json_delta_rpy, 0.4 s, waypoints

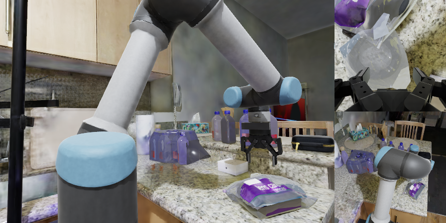R 610 13 87, 0 -1 -100, -21 98 -1, 76. Camera -87 -286 271, 62 78 3, 78 -62 -3

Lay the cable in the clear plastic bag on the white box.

{"arm": {"position": {"x": -16.8, "y": 7.9, "z": -64.5}, "rotation": {"roll": 0.2, "pitch": -0.1, "yaw": 0.0}, "grip": 0.89}}
